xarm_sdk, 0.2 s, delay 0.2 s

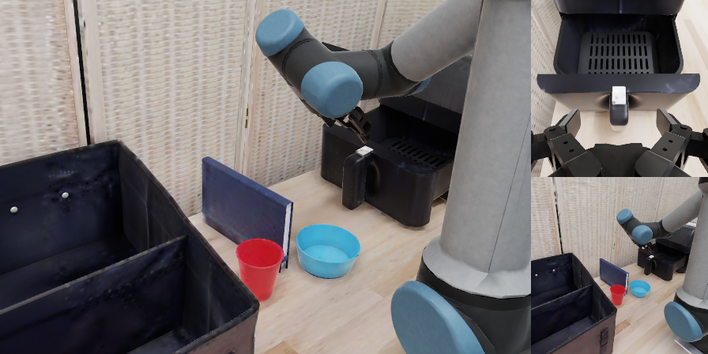R 453 -145 193, -2 -70 -71, -100 2 1, 85. Camera -119 588 567, 65 -60 -47, -65 -76 7
arm.set_servo_cartesian([452.8, -145.3, 192.8, 179.1, -44.4, -90.5])
arm.set_gripper_position(845)

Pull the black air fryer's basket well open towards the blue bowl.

arm.set_servo_cartesian([452.0, -144.4, 195.7, 179.5, -44.4, -90.8])
arm.set_gripper_position(850)
